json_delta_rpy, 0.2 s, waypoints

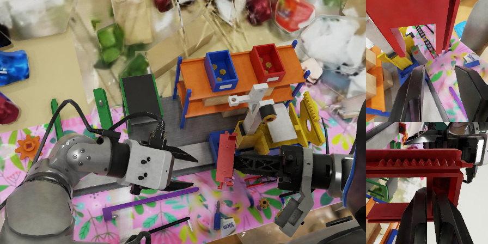R 193 9 159, 42 88 -21, -22 32 92, 5. L 209 68 120, -24 -89 -39, -82 40 -41, 31. Camera 20 194 715, 40 -21 -89, -28 -95 10

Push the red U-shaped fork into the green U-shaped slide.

{"right": {"rotation": {"roll": 0.1, "pitch": 0.0, "yaw": 0.1}, "grip": 0.00}, "left": {"position": {"x": 6.5, "y": 16.9, "z": -0.2}, "rotation": {"roll": 7.8, "pitch": -7.4, "yaw": -4.0}, "grip": 0.39}}
